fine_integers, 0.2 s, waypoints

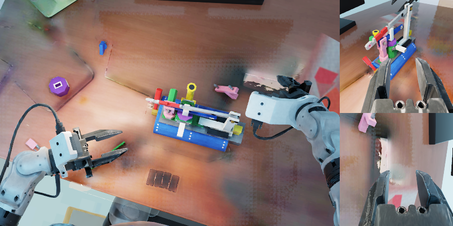R 396 -146 125, 57 40 -72, 78 4 63, 35. L 197 131 155, 55 -82 -15, -82 -56 5, 32. Camera 97 3 961, 22 6 -97, 26 -96 0
39638,-14582,12511,17595,21118,10622,3492,19667,13147,15547,17815,-8881,14879,3241

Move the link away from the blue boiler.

39401,-13062,11012,21909,19963,10930,3612,19668,13150,15533,17814,-8896,14859,3256
